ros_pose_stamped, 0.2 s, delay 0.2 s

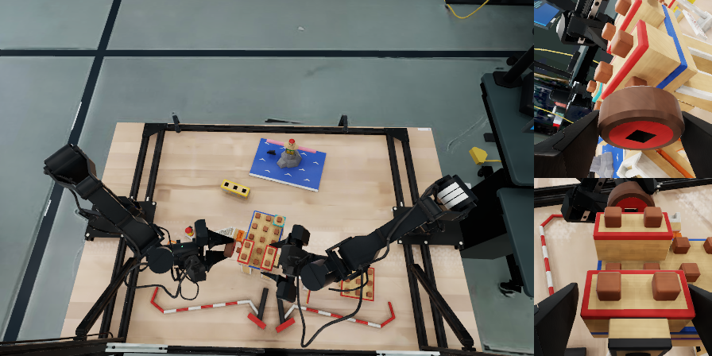R -142 11 168, 22 84 -50, 97 -25 1, 69. L -112 128 158, 21 -94 -26, -48 13 -87, 52. Camera -307 13 1034, 42 1 -91, 2 -100 0
right_pose: {position: {x: -0.1421, y: 0.0110, z: 0.1682}, orientation: {x: -0.682, y: -0.535, z: -0.396, w: 0.302}}
right_gripper: {position: 0.0694}
left_pose: {position: {x: -0.1115, y: 0.1281, z: 0.1583}, orientation: {x: 0.263, y: -0.748, z: 0.606, w: 0.075}}
left_gripper: {position: 0.0516}

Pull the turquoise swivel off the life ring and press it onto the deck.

right_pose: {position: {x: -0.1420, y: 0.0118, z: 0.1680}, orientation: {x: -0.682, y: -0.535, z: -0.396, w: 0.302}}
right_gripper: {position: 0.0221}
left_pose: {position: {x: -0.1115, y: 0.1280, z: 0.1584}, orientation: {x: 0.263, y: -0.747, z: 0.606, w: 0.075}}
left_gripper: {position: 0.0109}
